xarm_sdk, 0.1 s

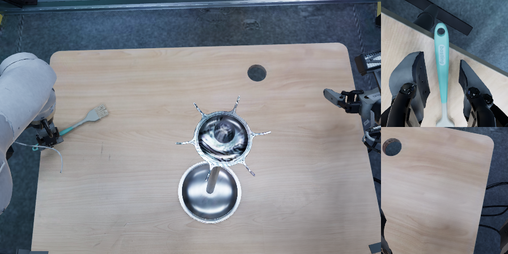R 560 -348 149, 79 21 -58, 25 -97 -1, 126. L 496 351 16, -11 18 -98, 86 51 0, 33. Camera 176 12 932, 35 -1 -94, -2 -100 0
right.set_servo_cartesian([560.0, -347.9, 149.3, -179.3, -54.6, 13.9])
right.set_gripper_position(850)
left.set_servo_cartesian([495.8, 351.0, 16.2, 179.9, -12.1, 121.0])
left.set_gripper_position(223)

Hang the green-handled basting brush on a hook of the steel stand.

left.set_servo_cartesian([495.2, 350.5, 11.9, 180.2, -11.9, 120.8])
left.set_gripper_position(183)
